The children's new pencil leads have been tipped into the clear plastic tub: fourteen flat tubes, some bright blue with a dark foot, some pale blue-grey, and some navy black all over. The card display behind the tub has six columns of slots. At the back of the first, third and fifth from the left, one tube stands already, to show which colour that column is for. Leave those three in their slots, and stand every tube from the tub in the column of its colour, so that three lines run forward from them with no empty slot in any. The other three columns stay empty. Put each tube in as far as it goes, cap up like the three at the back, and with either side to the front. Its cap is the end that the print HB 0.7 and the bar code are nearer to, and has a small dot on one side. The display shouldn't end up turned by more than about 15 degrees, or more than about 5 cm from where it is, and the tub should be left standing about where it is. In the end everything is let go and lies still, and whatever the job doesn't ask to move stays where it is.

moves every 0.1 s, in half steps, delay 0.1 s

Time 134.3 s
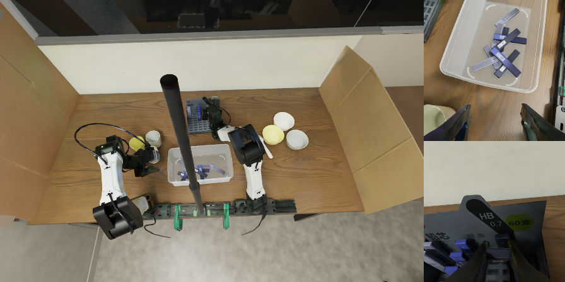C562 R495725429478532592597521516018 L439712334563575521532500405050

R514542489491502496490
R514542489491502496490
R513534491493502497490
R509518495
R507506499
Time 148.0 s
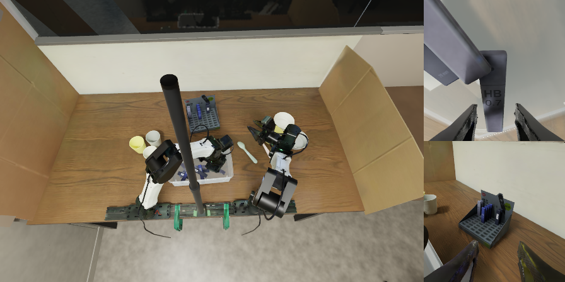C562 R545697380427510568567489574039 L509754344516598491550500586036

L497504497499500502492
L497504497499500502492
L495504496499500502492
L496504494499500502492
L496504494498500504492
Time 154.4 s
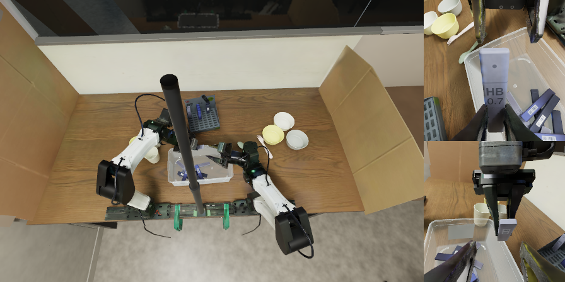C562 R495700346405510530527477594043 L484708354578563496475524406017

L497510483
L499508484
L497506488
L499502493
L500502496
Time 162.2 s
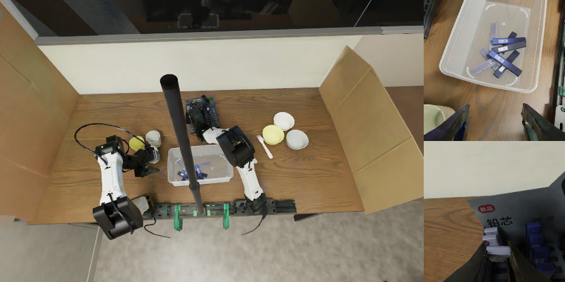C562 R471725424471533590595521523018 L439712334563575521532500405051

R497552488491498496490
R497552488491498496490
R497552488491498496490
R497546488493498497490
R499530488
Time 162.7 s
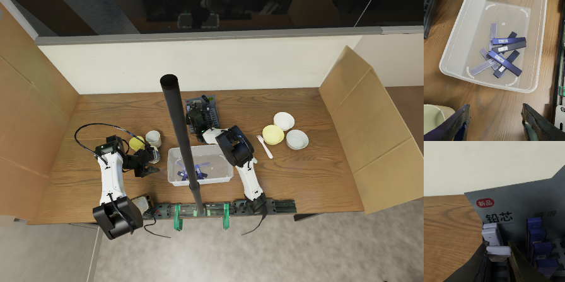C562 R471728423471535589595521523018 L439712334563575521532500405051

R499514493
R500508496
R500506496
R500506496
R499506497
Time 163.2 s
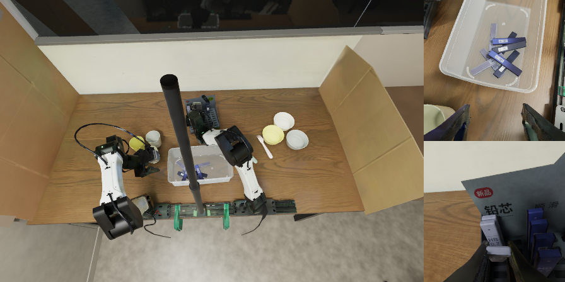C562 R471730423471535589595521523018 L439712334563575521532500405051

R499506497
R499506497
R499506497
R499506497
R499506497
R499506497
R499506497
R501504498
R501504498
R501504498
R501504498
R501504498
R501504498
R501500498
R501496498499498502490
R503496493
R504498486
R503498488
R502498492
R505492498502502496490
R510492502503504493490
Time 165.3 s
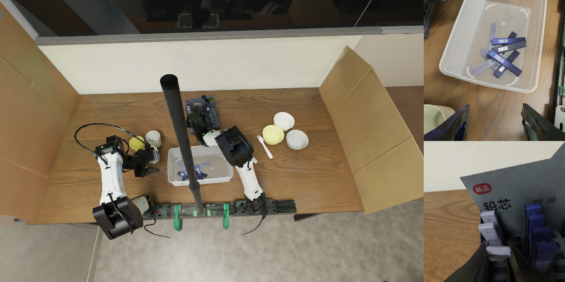C562 R471731421471535589595522523018 L439712334563575521532500405051

R514490504506506487490
R518488504508508484490
R518488504507506481490
R519490507507506479490
R513494506506502483490
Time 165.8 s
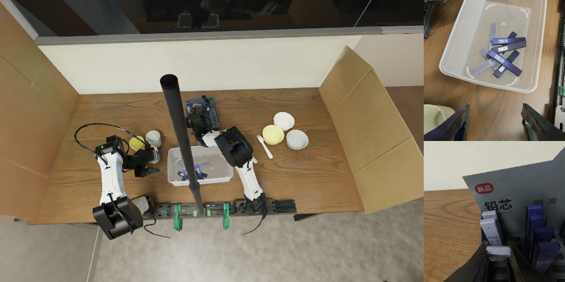C562 R471731421472535590596518523018 L439712334563575521532500405051

R507500503504496486490
R509500504502498490490
R509502504501498489490
R511502505500500491490
R511500505502500492490
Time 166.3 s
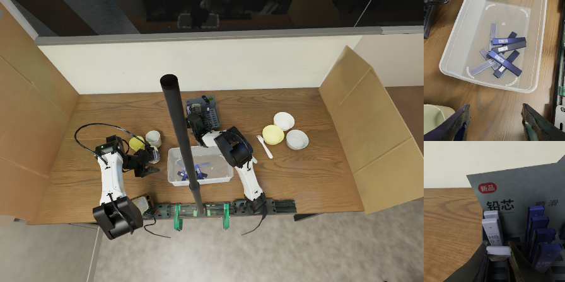C562 R471731420472535590596515524018 L439712334563575521532500405051

R510500507502500492490
R510500507502500492490
R508500506501500494490
R507500503
R507500503
R507500503
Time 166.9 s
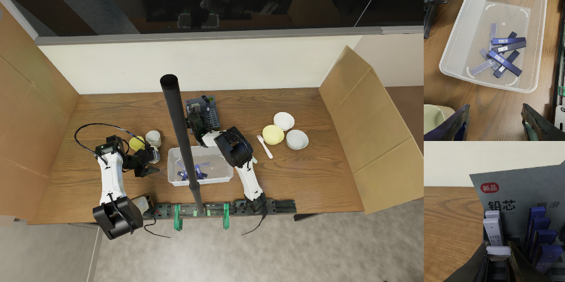C562 R470730420471535589596513526018 L439712334563575521532500405051

R507500503
R507500503
R505500503
R505500503
R505500503
R505500504
R505498504
R505500504
R503498499501502498490
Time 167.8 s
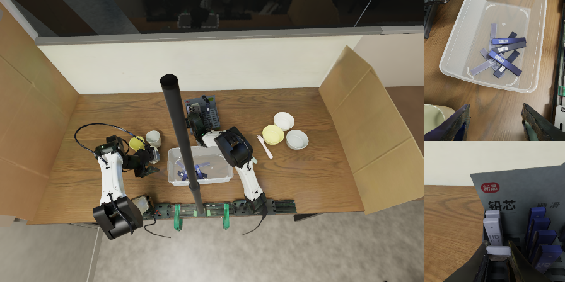C562 R471730420472535589596512526018 L439712334563575521532500405051

R502498496499502497490
R503498497500504496490
R503498499501504494490
R503500499503504495490
R499492502505502498490
R499494502505502498490
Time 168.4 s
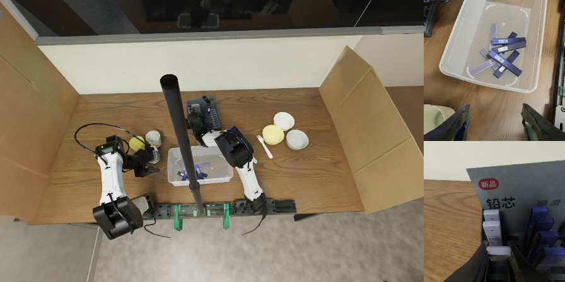C562 R472732420473538588596509525018 L439712334563575521532500405051

R499496502
R499496502
hold
R499496502
R499496502
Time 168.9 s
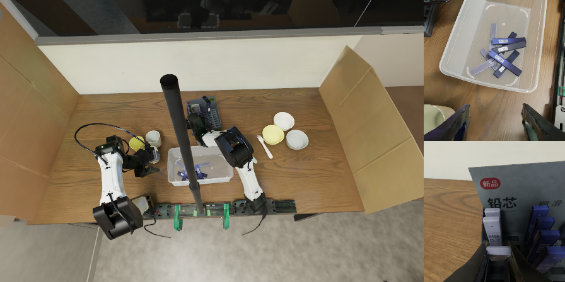C562 R472732420474538588596508525018 L439712334563575521532500405051

R499496502
R497496501
R494498499
R494498499
R492498498
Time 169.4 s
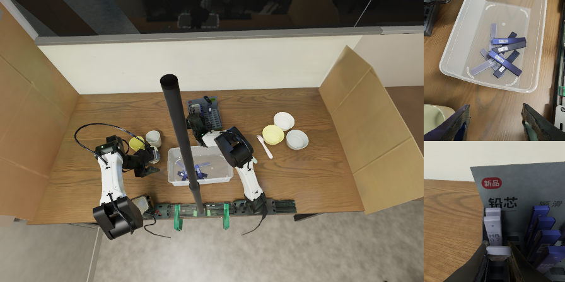C562 R473732420476538589597507523018 L439712334563575521532500405051

R492498498
R494498499
R496498500
R496498500
R499508502496498500490
R505520503492496498490
R499520506486494496490
R494520508480492491490
R491516514475494488490
R491518515473496487490
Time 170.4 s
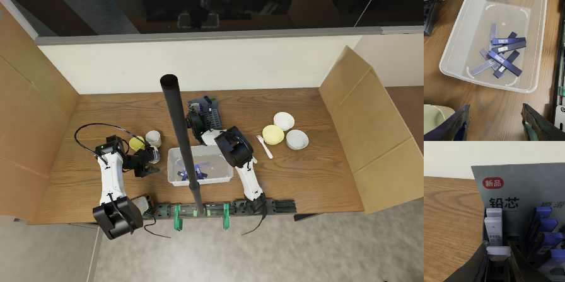C562 R472732421477543588597505523018 L439712334563575521532500405051

R489516515478498490490
R489512515483500494490
R491498515491500500490
R491498514
R492496512499500506490
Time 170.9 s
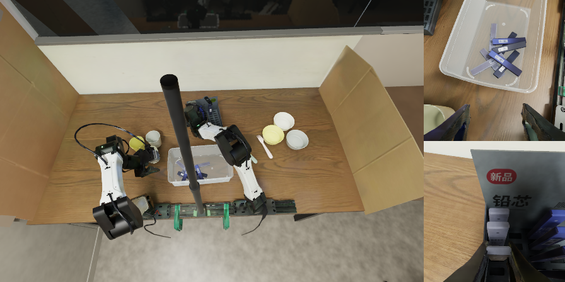C562 R471736422481556581597498524018 L439712334563575521532500405051

R492494512501500507490
R493494510499500506490
R493494510499500506490
R495494511499500506490
R493494510499500506490
R494494508499500506490
R494494508499500506490
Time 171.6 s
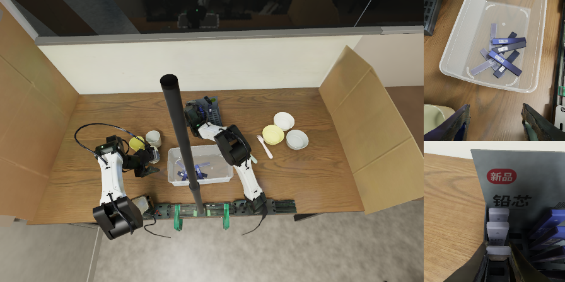C562 R471736423481556581597499524018 L439712334563575521532500405051

R497494507499500506490
R497494505
R498494504
R498494504
R499494502
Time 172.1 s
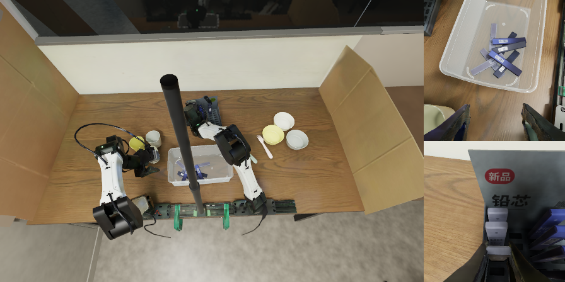C562 R471736423481556581597500523018 L439712334563575521532500405051

R499494502
R499494502
R499494502
R500494500
R500494500
R500494500
R500494500
R500494500
R500496500
R493502501500502500490
R488510503498504499490
R481510502
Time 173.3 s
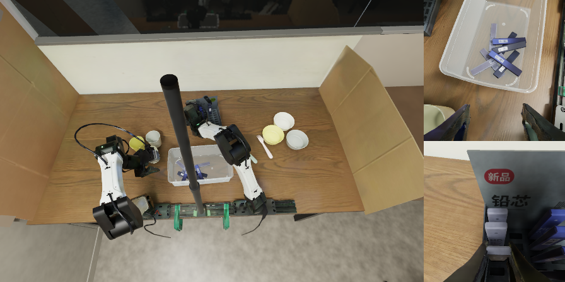C562 R470736424480556581597501523018 L439712334563575521532500405051

R478508501500506500490
R478508499499508497490
R475510497499508497490
R469508495501508498490
R468508494501506498490
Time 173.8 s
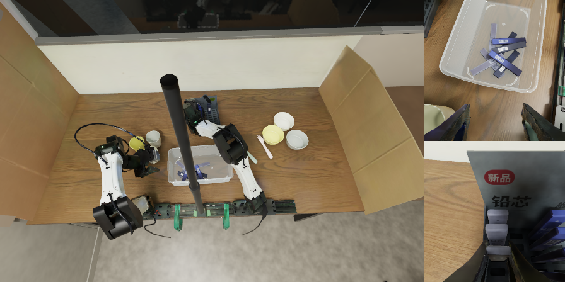C562 R469736426483557581598501519018 L439712334563575521532500405051

R471502491502504501490
R476494489
R481494489502500501516 L498506495467476505500
R481494489502498501516 L496514489435450512500
R484484477501498498512 L502512492419438522500
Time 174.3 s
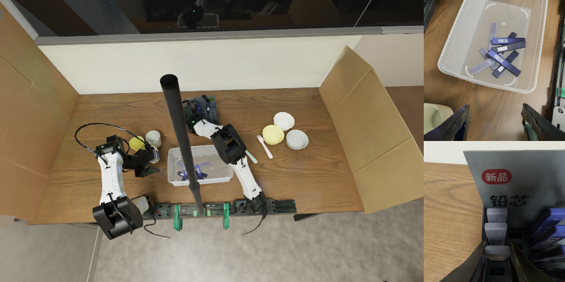C562 R467736427486556582599501516021 L439713334563575520534497406051

R489476466497500497500 L507504499419434533500
R478444452500492500500 L511498505428432542500
R467404447507484510500 L510496507434426547500
R493378457512476517500 L511492510448422551500
R524374472512470521500 L513490515459418556500
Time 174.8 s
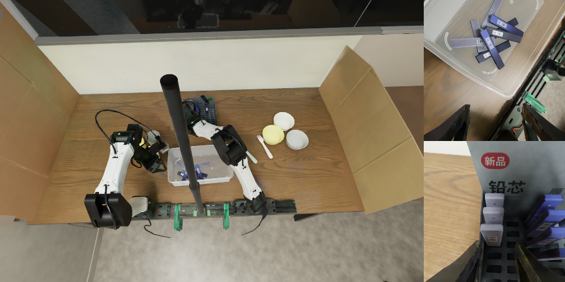C562 R466734422484559579598502519033 L445714333544590496566465434051

R558392479511466518500 L518486517471416557500
R587410488511466514500 L521484521482412558500
R599420477515462511500 L527482528495410553495
R592418463521456512500 L535480534508408550495
R591414441526452510500 L559488545523414535500
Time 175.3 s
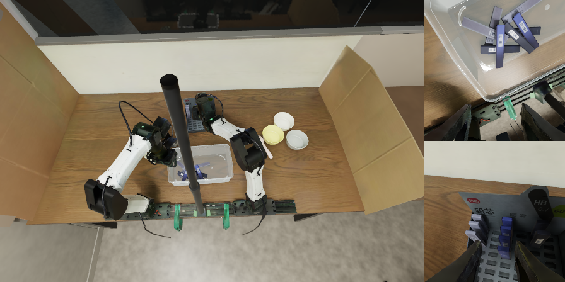C562 R482716421464550579593514533033 L455712334517598492595481474048

R589414427532450508500 L579498554533420524500
R588418406538448504500 L572532544531444514500
R585424392543446502500 L557562529522468510500
R580438370547444498500 L521590512513482510500
R574448356551446495500 L496608505505488513500
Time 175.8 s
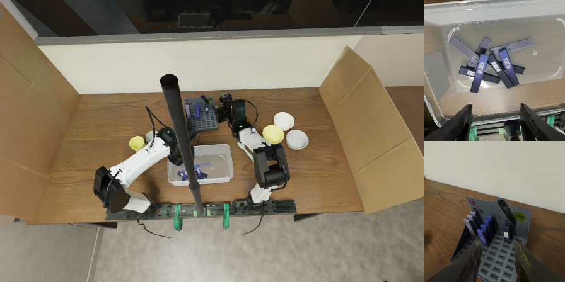C562 R504703411445533577583514554033 L471716340511599509599489501047

R562468348548452491500 L474606495501490516500
R555484347545460488500 L467602485499494517500
R541502374534472489500 L461582475496496518500
R531512400524482491500 L459566474495498520500
R510512436514488493500 L471536487500500515500
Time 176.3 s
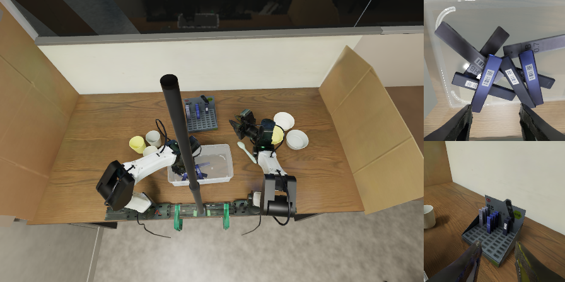C562 R524696385430513570570495571033 L468739336504600505600495506047

R498508462511492494500 L483518499504500511500
R493502477509494495500 L492506507507500508500
R497504483506496496500 L493502510507500508500
R496504485506498496500 L491502509507500508500
R498504486506498496500 L491502509507500508500
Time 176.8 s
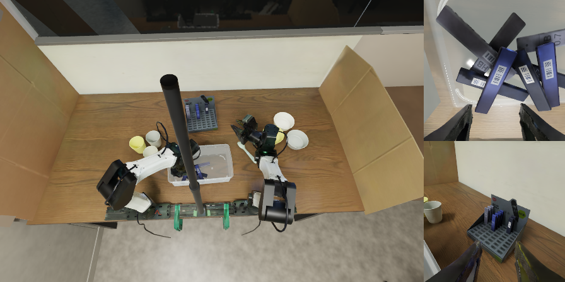C562 R525697380427511568567492573033 L466742334502600502600498506047

R499502488506498496500 L494502508506500505500
R499500493 L496502505505500504500
L497502503
hold
hold
